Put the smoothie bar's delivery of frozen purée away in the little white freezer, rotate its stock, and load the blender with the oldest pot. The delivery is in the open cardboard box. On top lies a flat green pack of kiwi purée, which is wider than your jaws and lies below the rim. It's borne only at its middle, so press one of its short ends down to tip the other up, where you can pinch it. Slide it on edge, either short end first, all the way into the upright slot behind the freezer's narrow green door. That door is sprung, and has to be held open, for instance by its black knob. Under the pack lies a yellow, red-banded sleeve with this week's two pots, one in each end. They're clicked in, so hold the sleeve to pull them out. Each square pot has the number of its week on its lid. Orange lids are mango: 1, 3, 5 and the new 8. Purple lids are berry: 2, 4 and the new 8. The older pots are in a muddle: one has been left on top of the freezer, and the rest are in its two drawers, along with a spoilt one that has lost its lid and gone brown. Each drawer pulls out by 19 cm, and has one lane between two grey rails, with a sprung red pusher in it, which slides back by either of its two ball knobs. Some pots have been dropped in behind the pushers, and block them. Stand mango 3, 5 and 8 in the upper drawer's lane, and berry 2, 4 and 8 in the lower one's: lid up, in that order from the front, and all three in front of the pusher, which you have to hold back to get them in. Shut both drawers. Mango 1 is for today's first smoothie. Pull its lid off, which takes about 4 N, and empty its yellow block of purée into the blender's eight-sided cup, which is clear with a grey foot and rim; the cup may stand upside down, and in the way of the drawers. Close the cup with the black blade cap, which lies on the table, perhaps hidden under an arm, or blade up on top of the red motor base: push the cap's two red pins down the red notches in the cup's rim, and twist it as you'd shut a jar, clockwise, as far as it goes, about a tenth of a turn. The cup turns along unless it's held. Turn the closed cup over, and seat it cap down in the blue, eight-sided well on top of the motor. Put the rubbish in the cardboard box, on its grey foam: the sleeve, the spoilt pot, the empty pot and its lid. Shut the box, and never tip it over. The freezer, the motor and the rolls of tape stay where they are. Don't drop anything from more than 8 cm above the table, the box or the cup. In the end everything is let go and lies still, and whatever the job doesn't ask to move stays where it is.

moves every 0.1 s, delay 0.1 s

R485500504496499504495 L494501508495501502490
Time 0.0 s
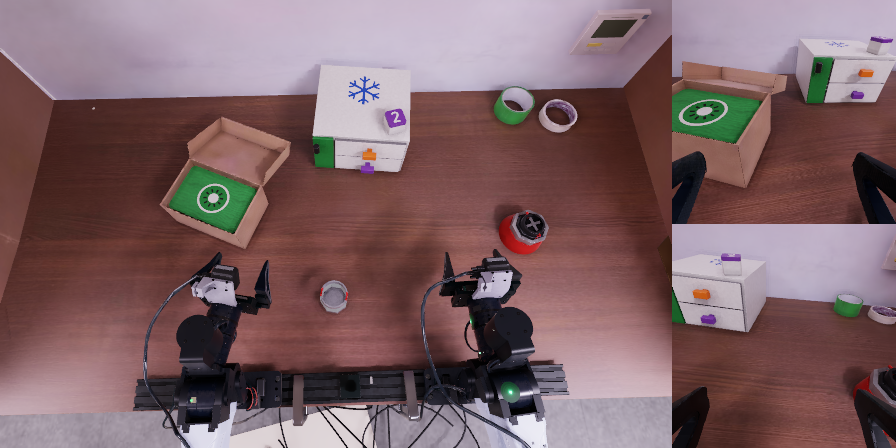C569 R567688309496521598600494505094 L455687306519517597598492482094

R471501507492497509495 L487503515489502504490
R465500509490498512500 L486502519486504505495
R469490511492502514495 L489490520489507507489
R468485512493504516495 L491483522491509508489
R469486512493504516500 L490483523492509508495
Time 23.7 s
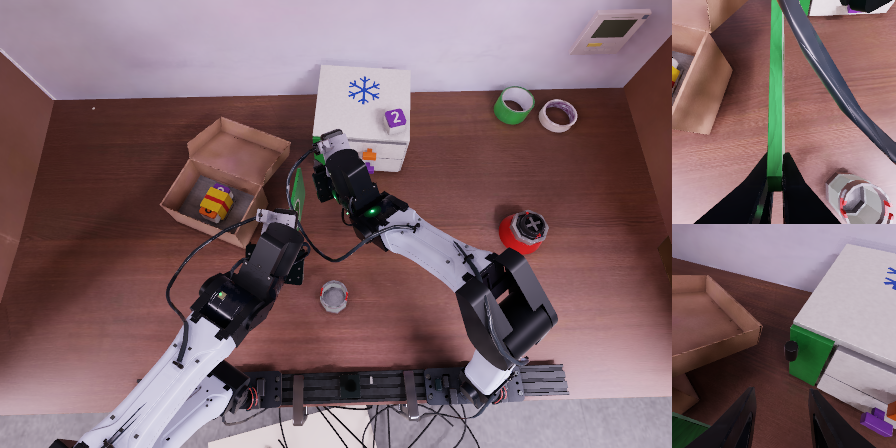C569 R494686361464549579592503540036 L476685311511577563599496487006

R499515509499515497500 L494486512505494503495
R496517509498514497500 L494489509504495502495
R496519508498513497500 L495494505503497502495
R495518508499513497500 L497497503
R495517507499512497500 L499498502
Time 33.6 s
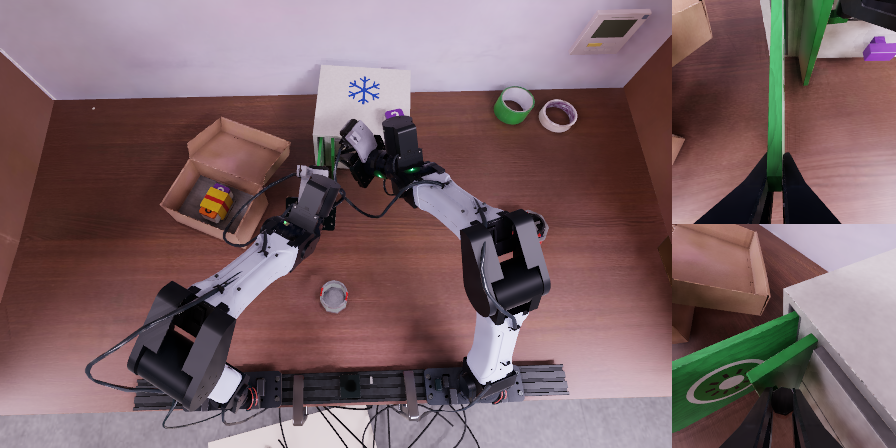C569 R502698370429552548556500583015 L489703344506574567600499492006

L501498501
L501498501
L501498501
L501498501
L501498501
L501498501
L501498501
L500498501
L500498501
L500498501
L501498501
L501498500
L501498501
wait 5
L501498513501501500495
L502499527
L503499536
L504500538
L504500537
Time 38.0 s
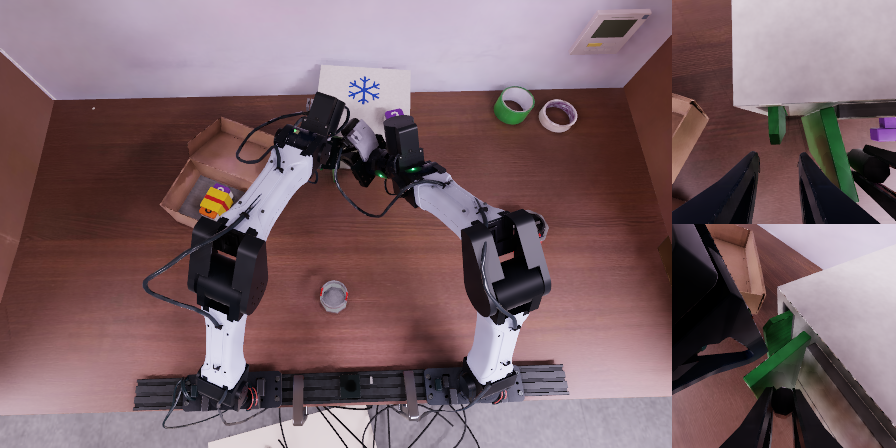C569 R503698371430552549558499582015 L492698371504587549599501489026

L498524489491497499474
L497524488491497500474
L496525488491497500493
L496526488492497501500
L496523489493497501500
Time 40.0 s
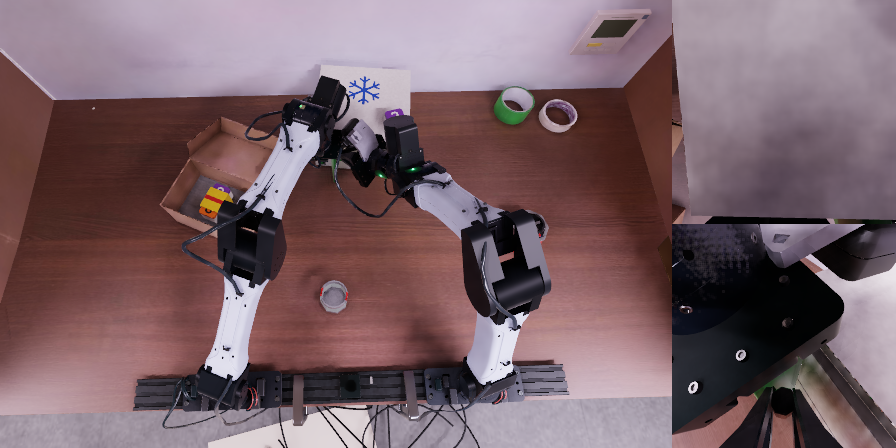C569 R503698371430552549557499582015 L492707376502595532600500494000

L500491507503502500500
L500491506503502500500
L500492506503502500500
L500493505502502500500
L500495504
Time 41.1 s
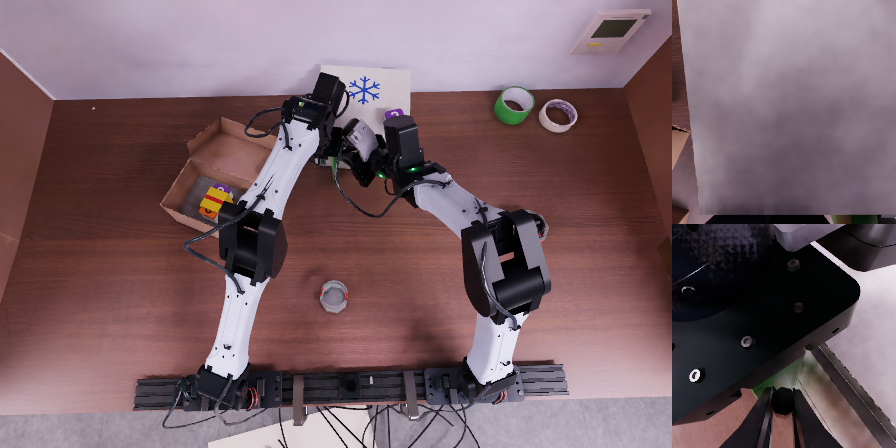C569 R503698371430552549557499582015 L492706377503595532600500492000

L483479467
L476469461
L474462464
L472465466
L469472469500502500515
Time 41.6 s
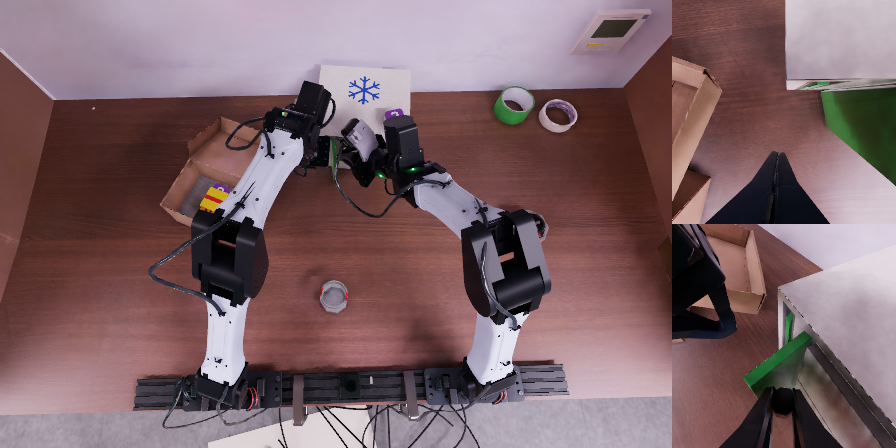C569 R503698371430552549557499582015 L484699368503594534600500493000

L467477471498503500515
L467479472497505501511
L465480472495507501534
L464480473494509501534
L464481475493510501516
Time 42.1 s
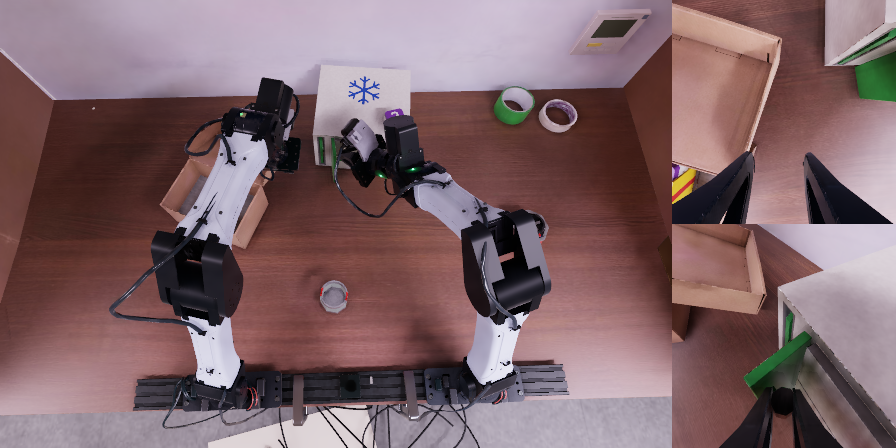C569 R503698371430552549557499582015 L469691361502595531600501491040

L464484478494511501527
L465482483496512500527
L468481484497512500513
L468486485498512500500
L468494485497513500500
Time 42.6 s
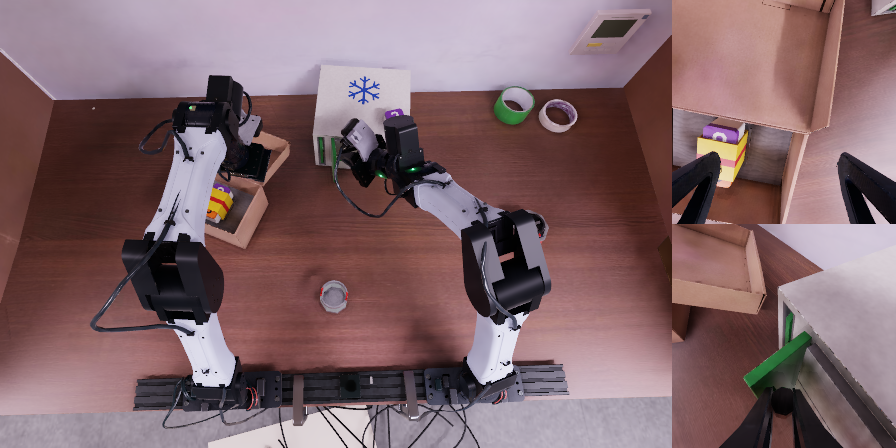C569 R503698371430552549557499582015 L451689354503598520598501481075

L469498483496512500500
L470503482495512500500
L474508483495511500500
L479511484494510500500
L484513483493509500500
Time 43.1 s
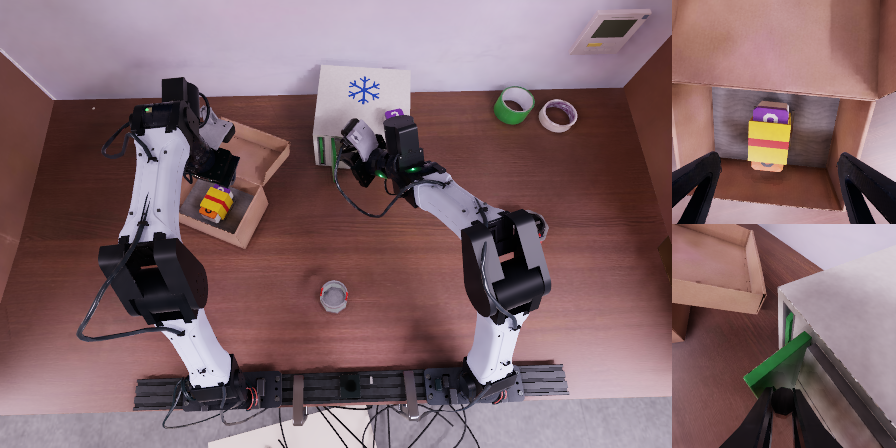C569 R503698371430552549557499582015 L435690352503599517596502471075

L492514485493507499500
L498519486493505499500
L502522487493504498500
L503523486493503498500
L503522488494502498500
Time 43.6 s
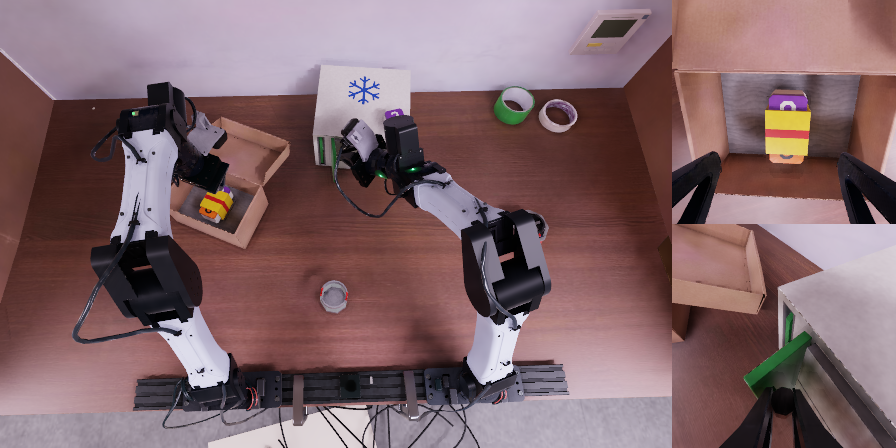C569 R503698371430552549557499582015 L431692350503599514594503465075

L503521488495501498500
L503520488495501498500
L503519488495501498500
L503517489495501498500
L504514489495500498500
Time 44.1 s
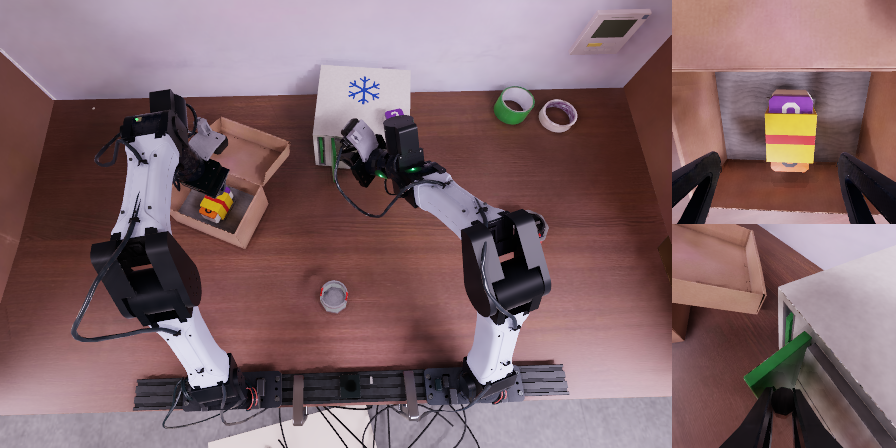C569 R503698371430552549557499582015 L430696350503599514593503463075

L504512489495500498500
L505512489495500498500
L505512489495500498500
L505512489495500498500
L505512489495500498500
L504508491496500498500
L503504495
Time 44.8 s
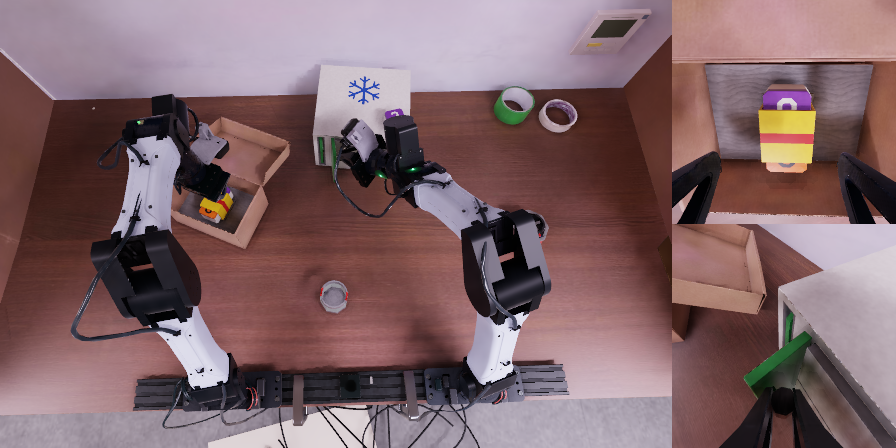C569 R503698371430552549557499582015 L430699348503599511593501463075

L503502497
L502502497
L501501498
hold
hold
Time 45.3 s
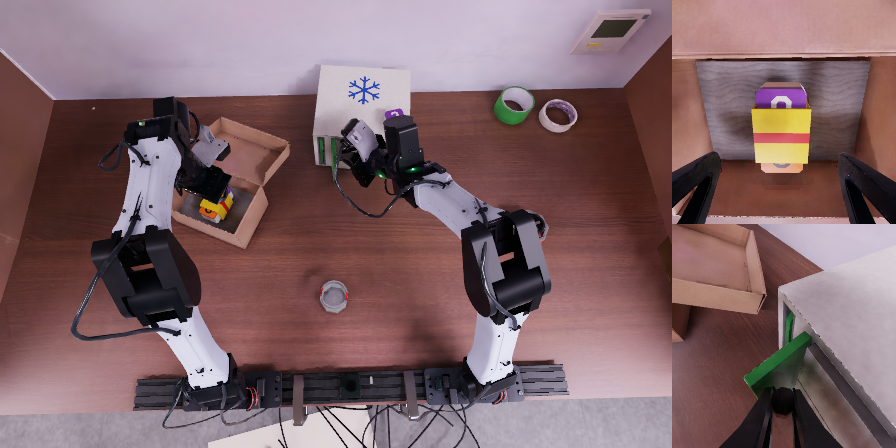C569 R503698371430552549557499582015 L430700347504599510593500463075

hold
R492500496499508501490 L502510502
R486500494499515501490 L504520504501501500500
R482500494499522501490 L504528502
R484500498498526502490 L503530501
R487500501498528502490 L503529500499501500491
R487500503498528502490 L502527500499501500491
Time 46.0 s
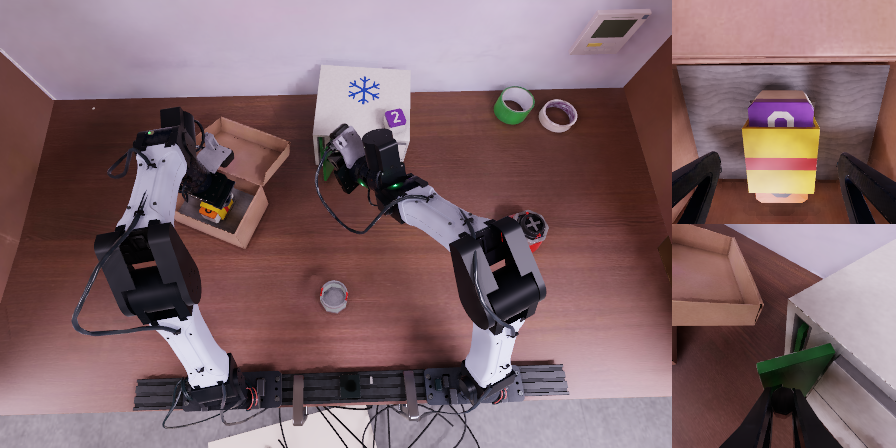C569 R497698369441551563572498569015 L430708348504599510593500463073

R487500506498529502490 L502518499499500500495
R485500508498528502490 L502509500
R482499512499528503490 L501502501
R482499515499528503490 L501500502
R485499517500528504490 L501500502
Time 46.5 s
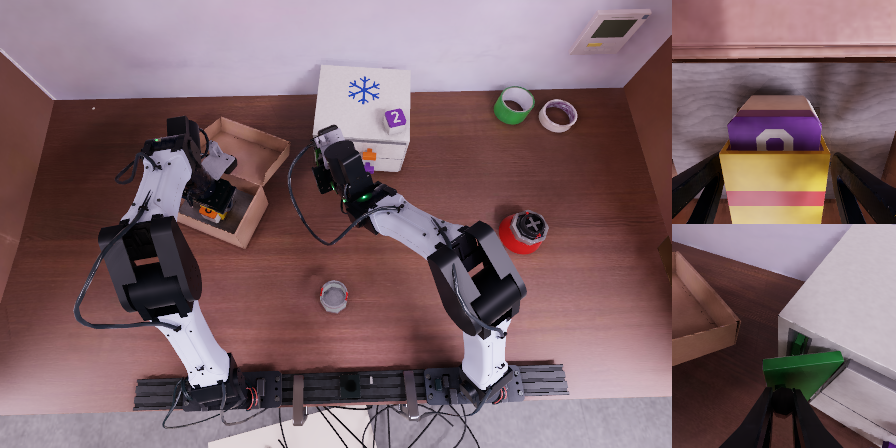C569 R493698371467553578592498540015 L431714347505600508593499463066

R487499519500528504490 L501500502
R492499514501521504490
R495499509501514504490
R497500506501508504522
R496500507501506504522
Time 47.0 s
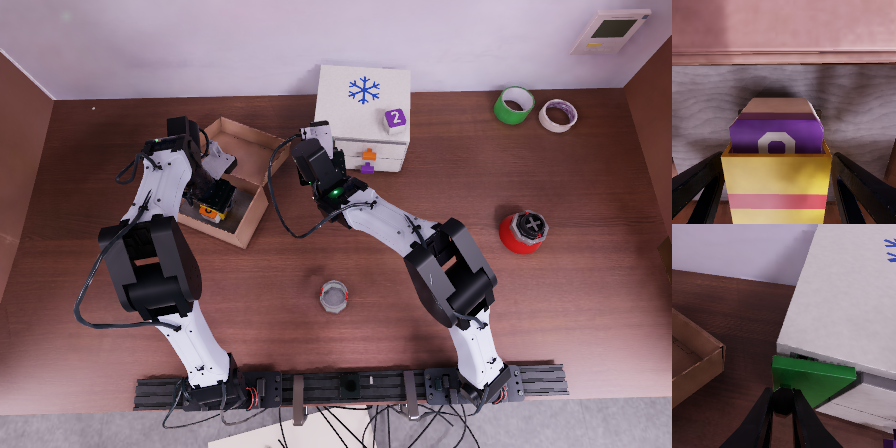C569 R490698375486553584598497518017 L431714347505599509593499463066

R496500506501504504517
R491501505500502507500
R490501503499500507500
R490499502499500507500
R493494494499499506500
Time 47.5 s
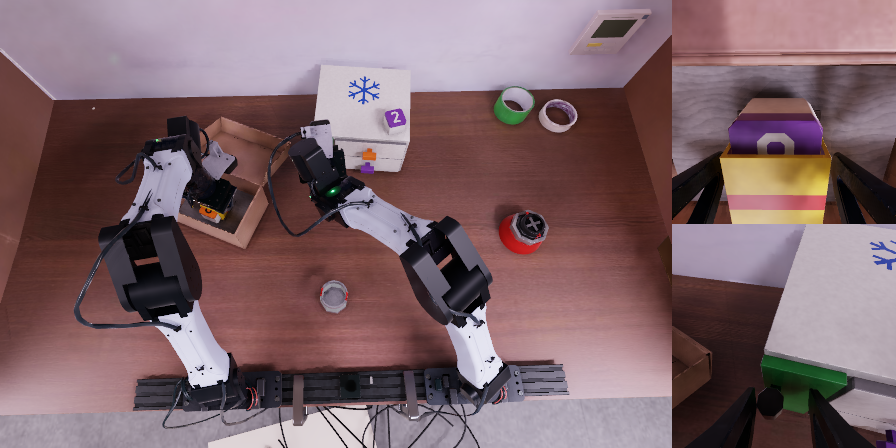C569 R491698376491552585599496513036 L431714347505599509593499463066

R495491488499499504500
R497488484500498503500
R499486482
R502484482
R503479485
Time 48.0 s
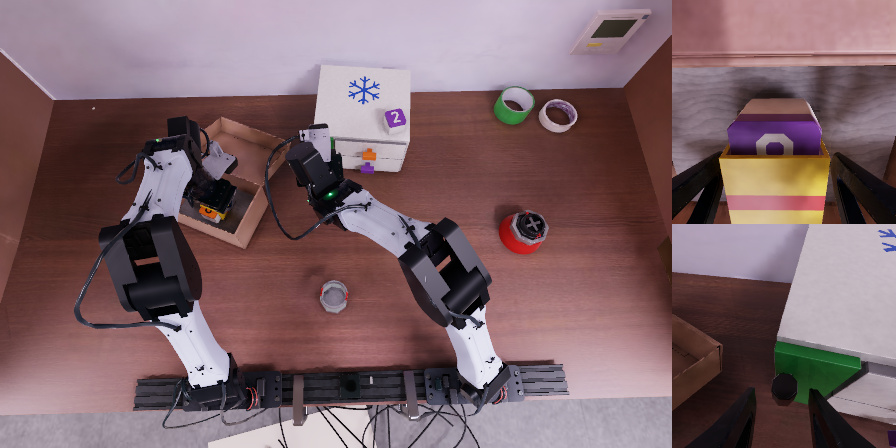C569 R490699374490553584599498513036 L431714347505599509593499463066

R503478486
R504479485
R505482484
R505484486
R505486489
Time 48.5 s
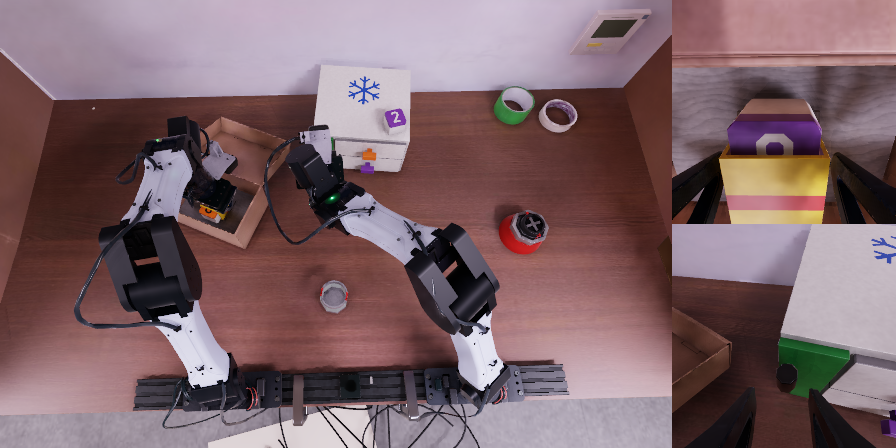C569 R490696371489552584599500514036 L431714347505599509593499463066

R505488491
R505489491
R505489491
R503488494
R502491497
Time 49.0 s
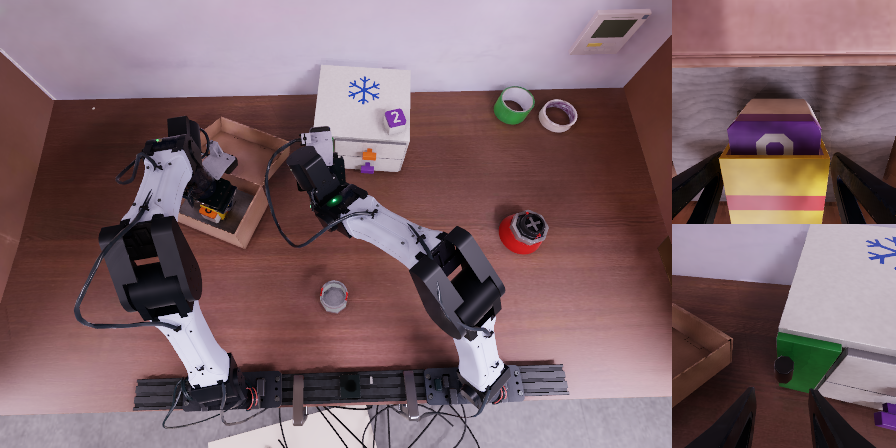C569 R490694369488552585599500514036 L431714347505599509593499463066

R501498498
R501503499
R500504499
R500502500
hold
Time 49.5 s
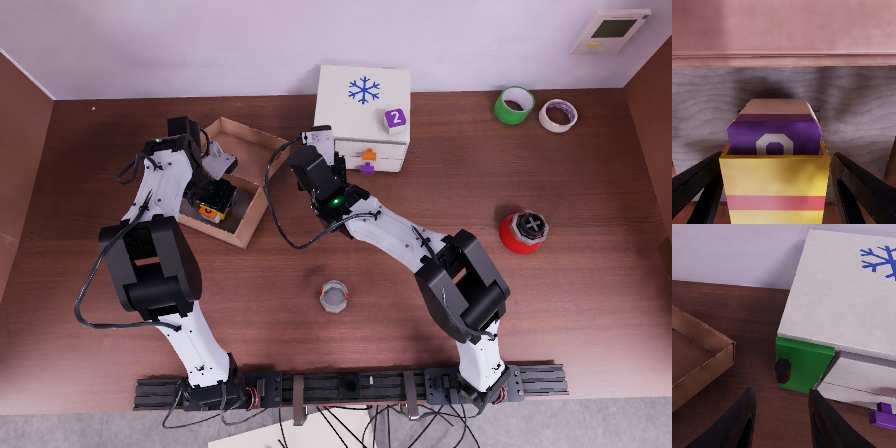C569 R491692368488551585599500514036 L431714347505599509593499463066

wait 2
L500500500500500500464
L500500500500500500464
L500500500500500500483
L500500500500500500485
L500500500500500500485
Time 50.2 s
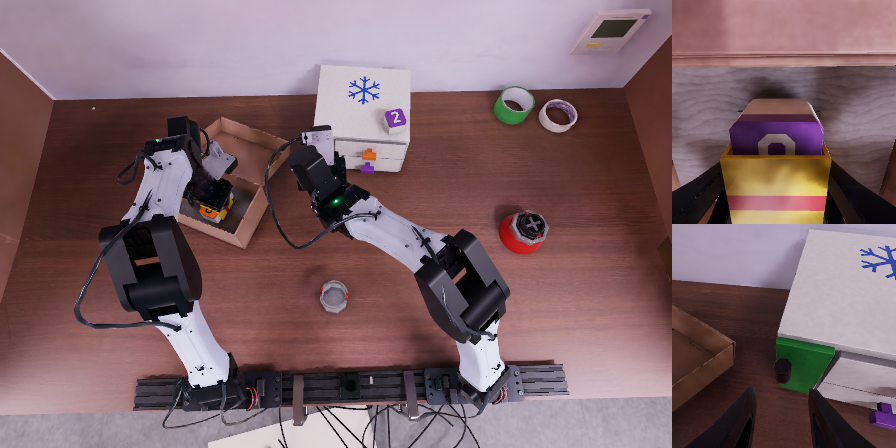C569 R491692368488551585599500514036 L431714347505599509593499463046

L500500500500500500485
R506507488500498500505 L500486503502500500490
R513513475500496500505 L499473506504500501490
R515512470501494500500 L499462509506500501490
R513504468502492501505 L498450512508500501490
R511501468503491502505 L498441514510501502490
R511504468502491501500 L498439513510500502490
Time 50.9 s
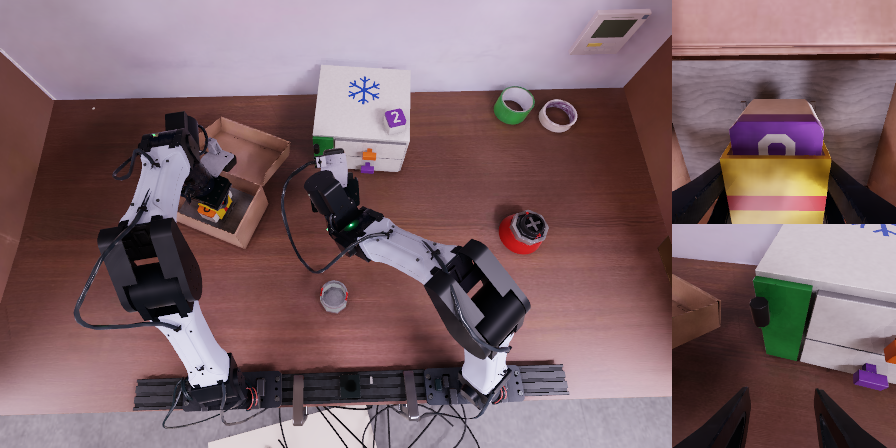C569 R498699358486552584599500517044 L431709347505600507593498463046

R510508467502490501505 L502441509510499502490
R511509466502490500505 L506445505509497501490
R510509468502490500500 L508450501508497501490
R510508468502490500506 L517459496508492501490
R511509468502489501506 L526468490507488501490
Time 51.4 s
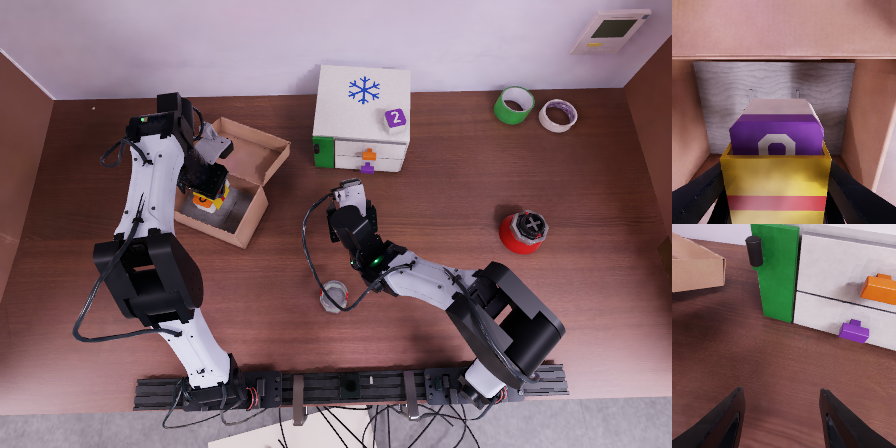C569 R505704344478550584597500525051 L434696347504599510593499465046

R511510468502490500500 L532476483505486500490
R510510468502490500505 L534484478503484500490
R509510468502490500505 L533489479502482500490
R510510467502490500500 L532491479503481500490
R505506478501492500500 L520489487504484500490
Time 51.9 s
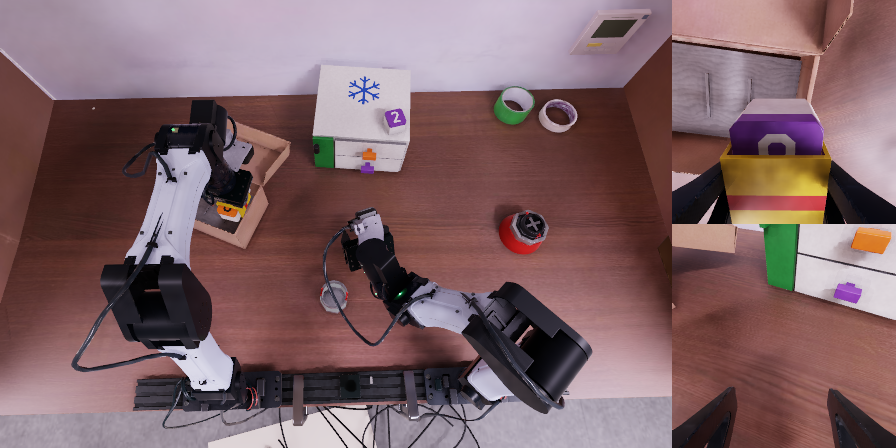C569 R512710330470548582594500534059 L449692338503599510597500477046

R505507477501492500505 L520490488503484500490
R506506474502491501505 L525493488503483500490
R510510468502490501500 L531496485503482500490
R505507479501492500500 L535498488503482500490
R499503490500494500500 L534500493503480500490
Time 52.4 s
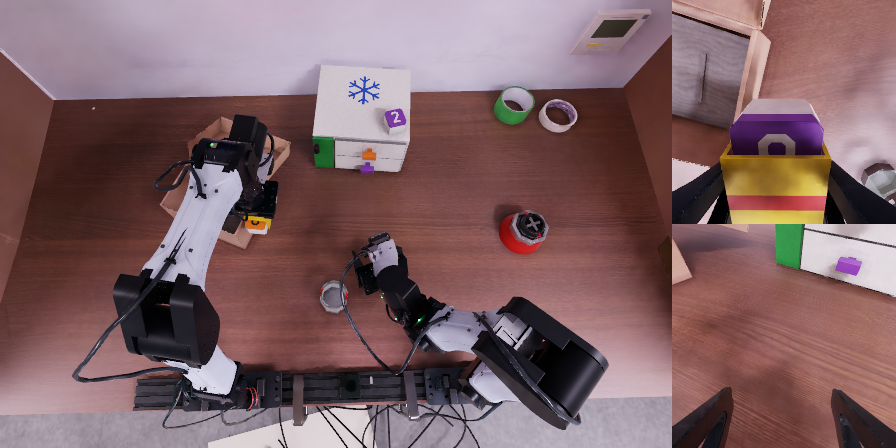C569 R518714319464547580591500541064 L462693332501600510600500494046

R494497498501496501500 L531502497503481500490
R494496499501496501500 L531507500503481500490
R495497499501497501500 L531513504502482500490
R495497499501497501500 L532519506500482501490
R496498500 L532524507499482501490
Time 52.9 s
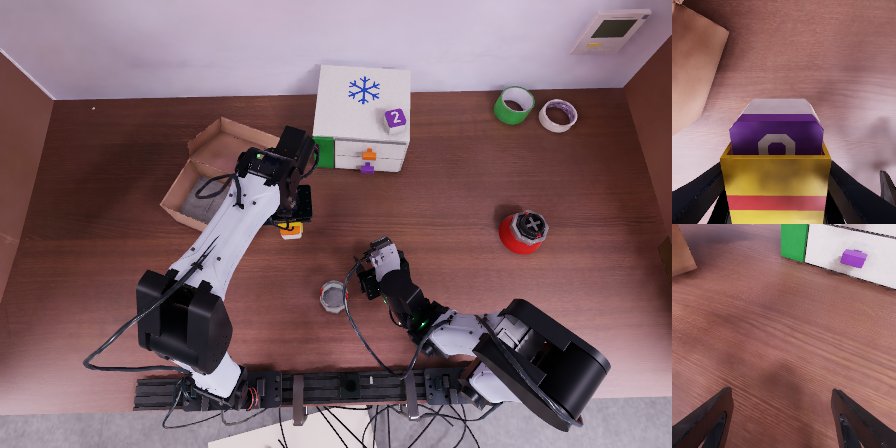C569 R518715317462547579590500544064 L477696330500599512599499512046

R497499500 L533522511500482501490
L535516515502483500490
L524506516503487500490
L525505517504487499490
L529507518504486499490
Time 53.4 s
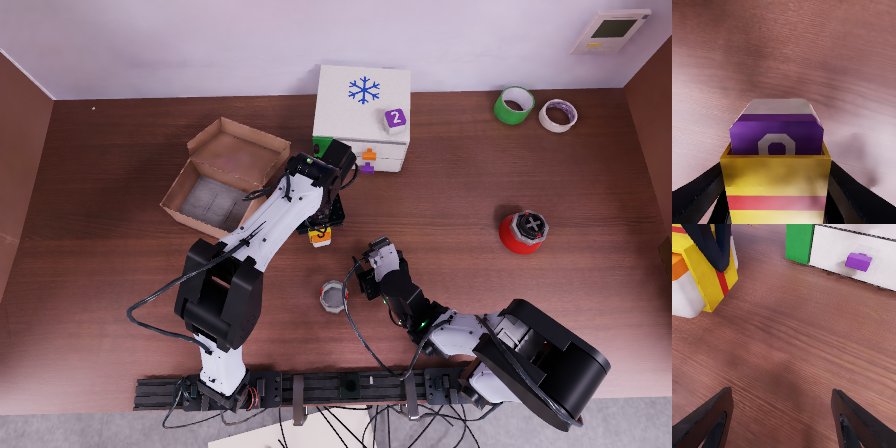C569 R517714317460547579589500545064 L490707330496600507596502528046

L536512518504486499490
L527509514503489500490
L522509513503490500490
L519507515504490500490
L519509516504491500490
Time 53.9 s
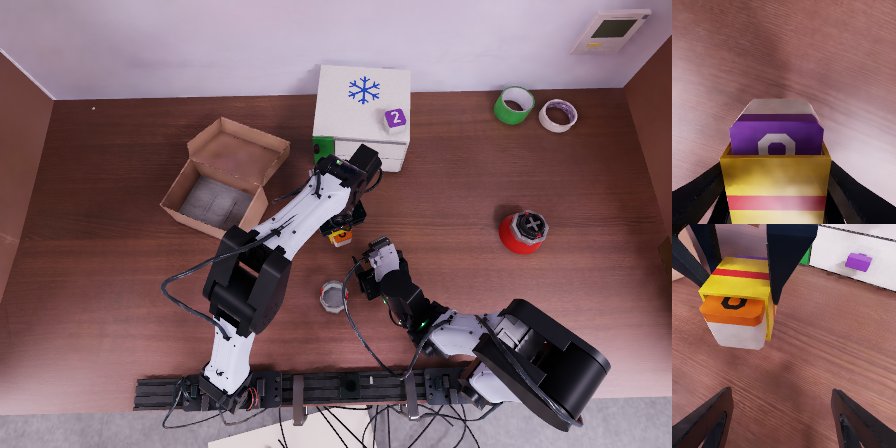C569 R517714317460547579589500545064 L501713332495600506592502539046

L518509514503493500490
L512504512503495500490
L507502512504496499490
L505502512504497499490
L503505510503498500490
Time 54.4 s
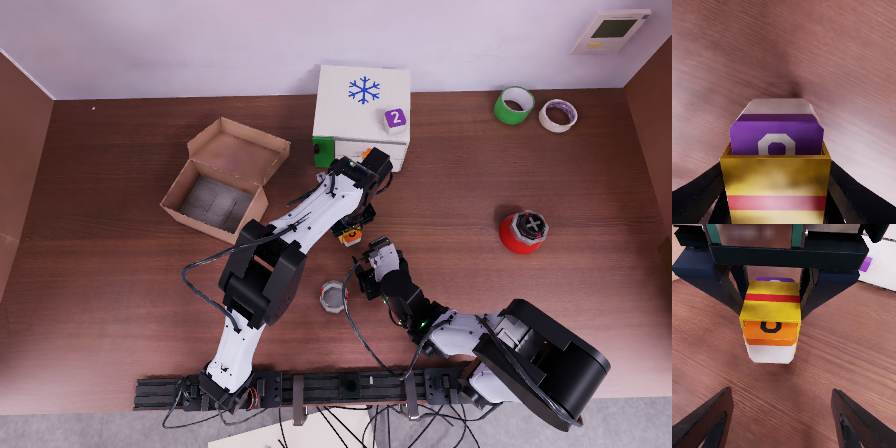C569 R517714317460547579589500545064 L506718334495600507589501545046

L501508507
L501510506
L500510505
L499511503
L498509502
